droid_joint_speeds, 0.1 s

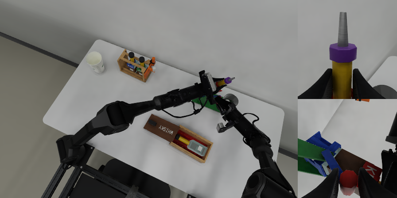R joints -11 117 -65 -82 -63 -58, 462 -198 169, 56 80 -24, -2 30 95, 22. L joints -43 141 -118 11 -17 5, 518 -176 229, 70 -71 -5, -70 -68 -23, 20. Camera 109 -19 869, 31 14 -94, 42 -91 0

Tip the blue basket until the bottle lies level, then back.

[0.00, 0.00, 0.00, 0.00, 0.00, 0.00, 0.78, -0.01, 0.05, -0.14, -0.08, 0.17, 0.10, 1.00]
